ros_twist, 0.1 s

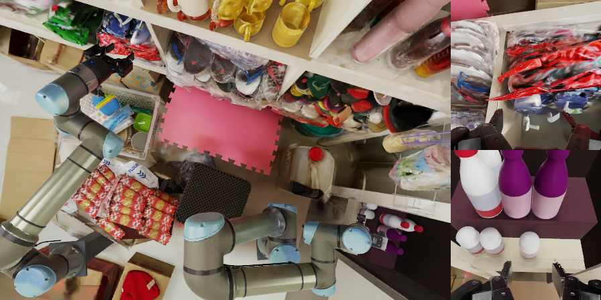R 74 -781 199, -17 -50 -85, -95 32 0, 51. L 789 57 358, 70 -42 -57, 52 86 0, 71. Camera 372 -231 1202, 6 -4 -100, -8 -100 4

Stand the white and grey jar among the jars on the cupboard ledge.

finished: true
